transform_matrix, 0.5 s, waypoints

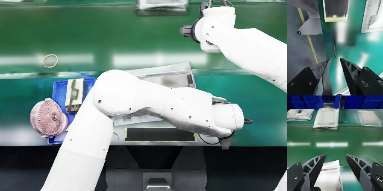R 601 -152 257, 64 0 -77, 0 -100 0, 56. L 245 -266 84, 0 -34 -94, 100 -1 0, 26. Camera 125 11 832, 35 6 -93, 1 -100 -6
right matrix: 0.769 -0.004 0.640 0.601 -0.004 -1.000 -0.002 -0.152 0.640 -0.001 -0.769 0.257; gripper: 0.056
left matrix: 0.009 1.000 -0.003 0.245 0.941 -0.009 -0.339 -0.266 -0.339 0.001 -0.941 0.084; gripper: 0.026

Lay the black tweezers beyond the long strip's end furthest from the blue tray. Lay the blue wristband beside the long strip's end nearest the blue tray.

done
